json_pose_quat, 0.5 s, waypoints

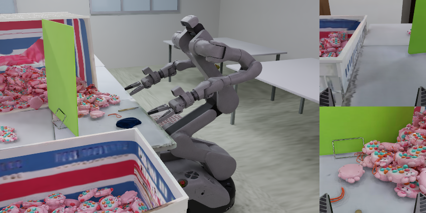R 337 -258 126, 92 1 -38, 0 -100 -1, 119. L 341 267 134, 93 2 -36, 2 -100 0, 119. Base. Camera 854 1729 760, -33 -88 -34, -94 35 0
{"right": {"position": [0.337, -0.258, 0.126], "rotation": [0.004, -0.831, 0.000, -0.556], "gripper": 0.119}, "left": {"position": [0.341, 0.267, 0.134], "rotation": [0.005, -0.825, -0.010, -0.565], "gripper": 0.119}, "base": [0.000, 0.000, 0.000]}

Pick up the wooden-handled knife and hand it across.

{"base": [0.026, -0.002, -0.002]}
